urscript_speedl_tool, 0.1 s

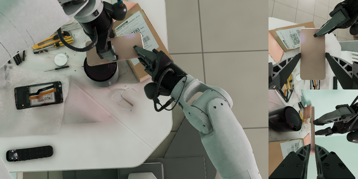R 2 827 264, -70 25 67, -7 -96 29, 11. L -57 820 270, 28 93 -24, 16 -29 -94, 79. Camera 993, 0 98 18, 100 0 0

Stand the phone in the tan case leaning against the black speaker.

speedl(in_tool([0.000, 0.000, 0.000, 0.00, 0.00, 0.00]), a=5) # right
rq_move(255) # right
speedl(in_tool([0.000, 0.000, 0.000, 0.00, 0.00, 0.00]), a=5) # left
rq_move(46) # left
